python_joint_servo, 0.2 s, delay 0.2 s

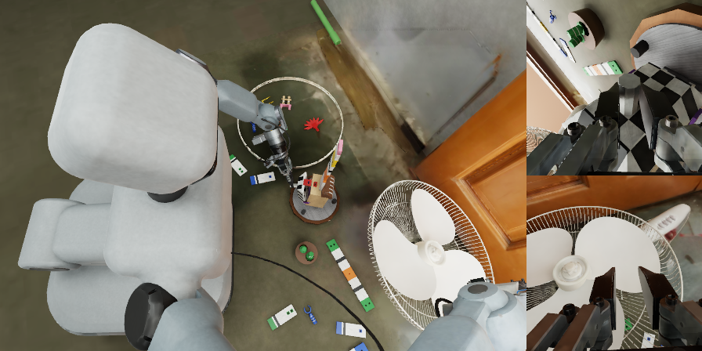R joints -109 -57 64 90 149 -27 22, 668 -201 553, 57 9 -82, 16 -99 0, 21. L joints 84 -39 -15 -82 121 -25 -42, 291 237 135, 33 -75 -57, 28 66 -70, 16. Camera 159 -190 1290, 1 38 -93, 100 -3 0
right.servo_j([-1.909, -0.997, 1.124, 1.567, 2.592, -0.473, 0.381])
right.gripper.move(0.021)
left.servo_j([1.473, -0.683, -0.258, -1.434, 2.115, -0.432, -0.737])
left.gripper.move(0.016)

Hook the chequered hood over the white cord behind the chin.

right.gripper.move(0.020)
left.servo_j([1.406, -0.642, -0.222, -1.482, 2.037, -0.595, -0.636])
left.gripper.move(0.000)
